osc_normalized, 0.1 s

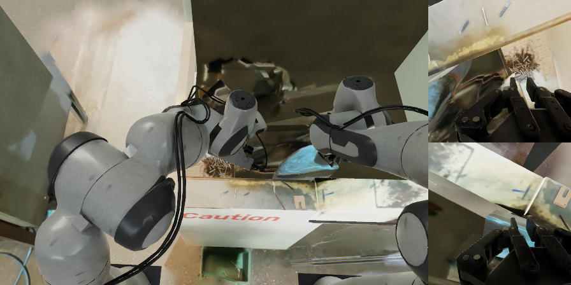R 413 -333 367, -20 -13 -97, -47 88 -2, 21. L 448 3 315, 0 4 -100, 36 93 4, 22. Camera -6 34 1321, 44 3 -90, 5 -100 -1

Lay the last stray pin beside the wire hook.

[0.000, 0.000, 0.000, 0.000, 0.000, 0.000, 0.51, 0.138, 0.052, -0.101, 0.002, -0.005, 0.130, 0.49]
